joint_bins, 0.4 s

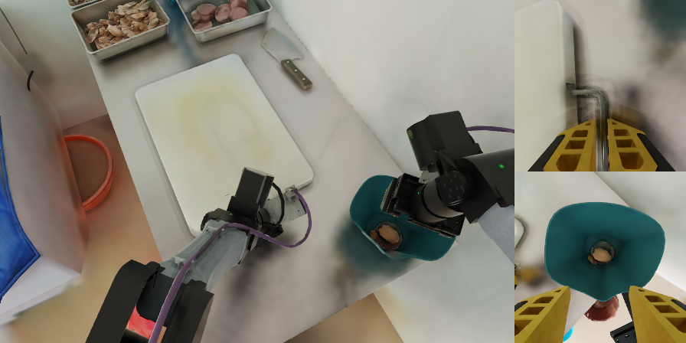R joints 6 82 76 -71 9 35, 286 -226 180, 22 -14 -96, -50 -86 1, 56. L joints -27 108 57 -8 10 45, 365 9 17, 38 -39 -84, -91 -32 -26, 7. Camera 90 68 750, 47 -5 -88, -11 -99 0

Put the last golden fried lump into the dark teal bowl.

128 128 128 128 128 128 156 129 130 132 130 128 129 54
